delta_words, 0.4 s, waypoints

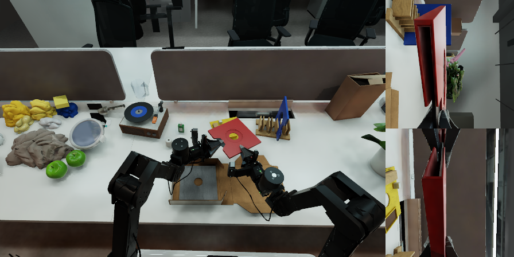R 187 660 466, -32 0 95, 1 -100 0, 8. L 102 659 497, 90 1 44, 1 -100 0, 3. Camera 819, -1 75 66, 100 2 0

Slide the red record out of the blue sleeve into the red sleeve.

R right 0 tipaway 0 close 8 L away 1 cw 1 open 13
